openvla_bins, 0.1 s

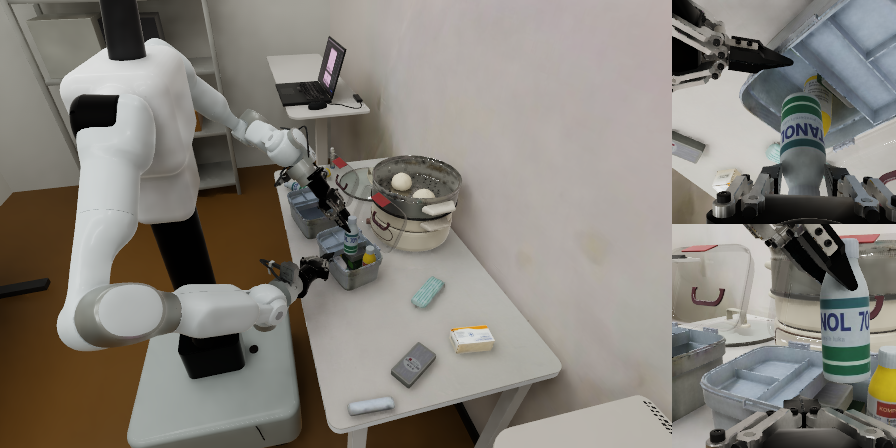R -9 90 1098, 50 -34 80, 86 31 -41, 0. L 39 7 1056, 59 77 24, 28 -48 83, 37. Camera 822, 0 -80 -59

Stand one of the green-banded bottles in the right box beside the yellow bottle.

128 128 128 128 128 128 0 130 131 123 133 131 128 73
